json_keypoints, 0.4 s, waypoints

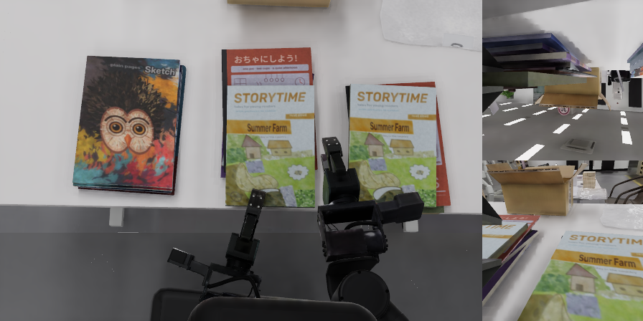R 406 -110 96, 85 17 -50, -49 -10 -87, 36. L 312 16 54, 98 -19 -1, 1 0 100, 12. Camera 138 31 1152, 22 2 -98, 9 -100 0
{"right": {"points": [303.8, -129.9, 156.1, 419.6, -107.0, 120.7, 392.1, -112.7, 71.8]}, "left": {"points": [194.0, 38.8, 54.5, 312.0, 16.5, 69.5, 311.7, 16.4, 37.6]}}

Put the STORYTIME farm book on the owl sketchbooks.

{"right": {"points": [304.8, -129.7, 156.4, 420.7, -106.9, 121.1, 393.1, -112.5, 72.0]}, "left": {"points": [171.6, 101.0, 83.8, 289.4, 78.0, 94.0, 289.4, 78.0, 74.0]}}
